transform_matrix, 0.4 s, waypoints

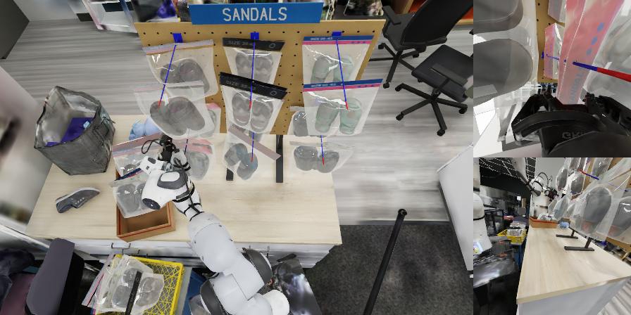R 759 80 443, 88 -40 -25, -29 -4 -96, 67. Camera 10 -1 1447, 48 -12 -87, -35 -94 -6
matrix: -0.375 -0.286 0.882 0.759 -0.915 -0.041 -0.402 0.080 0.151 -0.957 -0.246 0.443; gripper: 0.067

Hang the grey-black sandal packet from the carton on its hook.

matrix: -0.316 -0.343 0.885 0.660 -0.909 -0.159 -0.386 0.140 0.274 -0.926 -0.261 0.430; gripper: 0.066
